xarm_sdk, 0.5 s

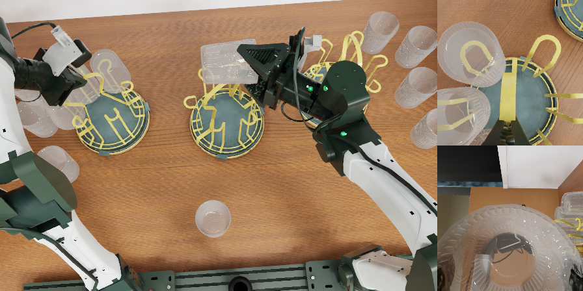R 373 -24 335, 57 82 0, 1 0 -100, 78. L 431 318 212, 32 -46 -83, -83 -56 -1, 5. Camera 15 32 903, 34 0 -94, -6 -100 -2
right.set_servo_cartesian([373.2, -24.3, 335.0, -89.9, -0.3, -34.5])
right.set_gripper_position(708)
left.set_servo_cartesian([430.6, 317.7, 212.5, -179.3, -33.9, -56.0])
left.set_gripper_position(42)

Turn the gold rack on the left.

right.set_servo_cartesian([373.2, -24.3, 334.8, -89.9, -0.3, -34.5])
right.set_gripper_position(336)
left.set_servo_cartesian([432.0, 310.4, 212.4, -180.3, -35.1, -55.8])
left.set_gripper_position(410)
